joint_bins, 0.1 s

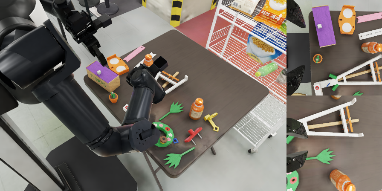R joints -17 -35 40 -102 -89 41 -61, 444 -156 -32, 47 0 -89, -3 -100 -2, 33. L joints -45 51 -77 -133 130 12 88, 299 103 81, 21 -1 -98, -3 -100 0, 94. Camera -38 -644 820, 39 49 -78, 78 -63 0

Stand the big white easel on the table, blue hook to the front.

122 137 134 144 141 122 140 87 128 128 128 128 128 128 128 255
